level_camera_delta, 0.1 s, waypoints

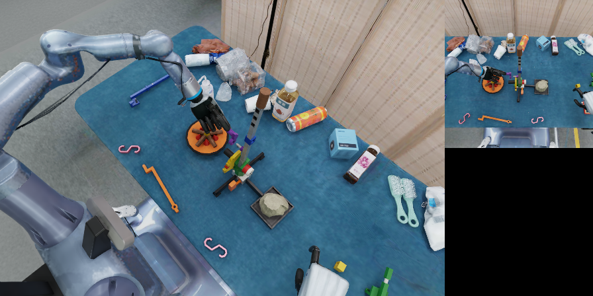R 203 680 41, -7 76 65, 38 -58 72, 52, tips -10 90 126, -22 133 145, -24 79 88, -41 80 80, -57 82 66. L 21 666 406, 71 1 -70, 26 93 27, 14, tips -1 99 115, 19 113 146, 19 78 80, 37 82 73, 54 83 64. Camera 850, 0 89 46, 100 0 0

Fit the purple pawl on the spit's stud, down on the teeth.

R501500500500500500497t500500500i500500500r500500500l500500500 L502498499500500500486t500500500i500500500
